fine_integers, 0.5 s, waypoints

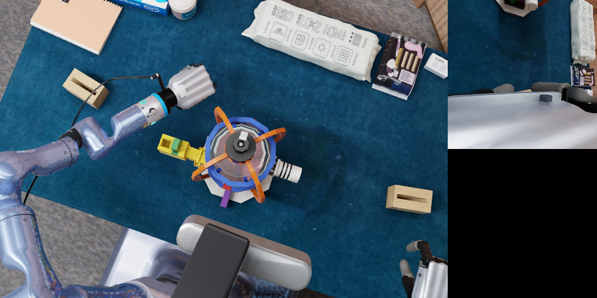R 307 -385 284, 39 52 -76, 88 2 47, 21, tips -23 85 132, -28 124 132, -29 84 76, -47 87 73, -63 88 64. L 530 173 101, 10 0 -100, 68 -73 7, 23, tips 32 86 132, 37 129 131, 36 85 76, 53 87 71, 71 91 66. Camera 214 -22 1363, 16 6 -99, 35 -94 0
30722,-38521,28352,-18940,-22112,-10695,2093,-2282,8529,13178,-2786,12449,13159,-2940,8351,7641,-4715,8668,7302,-6347,8818,6418,53006,17314,10059,28865,11412,1401,2310,3213,8600,13229,3727,12884,13072,3586,8473,7649,5296,8680,7127,7052,9110,6564

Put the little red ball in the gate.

30728,-38540,28376,-18947,-22120,-10686,2618,-2280,8588,13153,-2780,12391,13137,-2940,8351,7639,-4715,8667,7301,-6347,8818,6417,55194,18278,4415,28867,12516,-39,3001,3209,8644,13211,3720,12818,13051,3584,8473,7644,5295,8679,7124,7051,9110,6563
